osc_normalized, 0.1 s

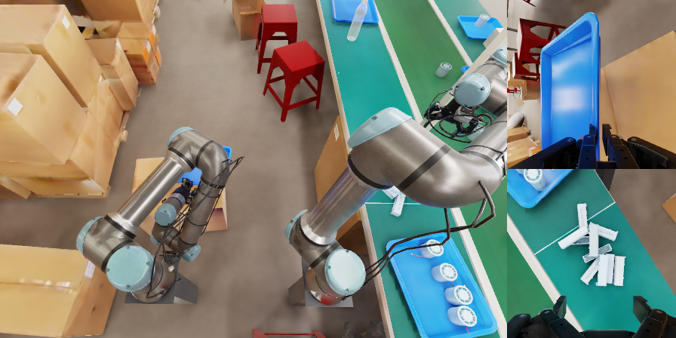R 478 -705 269, 0 0 -100, 54 84 0, 88. L 461 270 -160, 77 -10 -63, -62 8 -78, 13. Camera -130 -31 1015, 50 -1 -86, 1 -100 2

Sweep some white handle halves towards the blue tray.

[0.000, 0.000, 0.000, 0.000, 0.000, 0.000, -1.00, 0.016, -0.142, 0.046, 0.000, 0.001, -0.130, 1.00]
